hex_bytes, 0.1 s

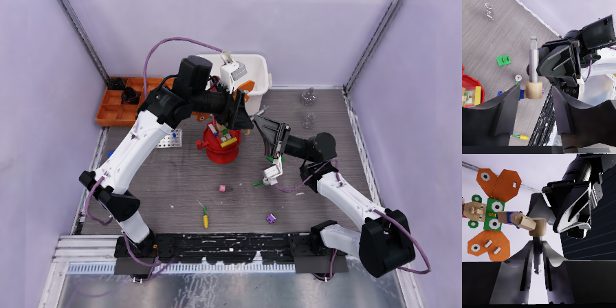R 76 595 445, -95 -22 21, 8 -86 -51, 14. L 43 582 442, 88 43 22, 41 -43 -80, 48. Camera 968, 0 87 49, 100 0 0

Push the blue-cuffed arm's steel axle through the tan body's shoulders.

800800800800800800FFF8038057FD80080080071A
